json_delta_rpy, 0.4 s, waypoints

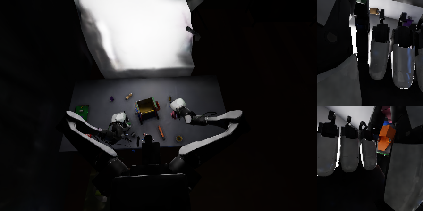R 370 -191 81, -10 39 -92, -95 -30 -2, 16, tips 40 94 69, 41 52 75, 24 76 9, 40 74 -4, 55 73 -17. L 334 152 18, 18 -72 -67, 97 25 0, 15, tips 33 -91 71, 32 -49 73, 19 -71 12, 33 -72 -1, 47 -71 -13. Camera -169 -33 1194, 48 -3 -88, -4 -100 1

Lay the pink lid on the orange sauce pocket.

{"right": {"position": {"x": 21.5, "y": 39.2, "z": 40.0}, "rotation": {"roll": 1.6, "pitch": -2.0, "yaw": 1.4}, "grip": 0.00, "thumb": {"thumb_x": 0.0, "thumb_y": 0.1, "thumb_z": 0.0}, "index": {"index_x": 0.0, "index_y": -0.1, "index_z": 0.0}, "middle": {"middle_x": 0.0, "middle_y": 0.0, "middle_z": 0.1}}, "left": {"position": {"x": -2.2, "y": -3.9, "z": -10.0}, "rotation": {"roll": -0.5, "pitch": 0.4, "yaw": -0.5}, "grip": 0.46, "thumb": {"thumb_x": 0.0, "thumb_y": -0.1, "thumb_z": 0.0}, "index": {"index_x": 0.0, "index_y": 0.1, "index_z": 0.0}}}
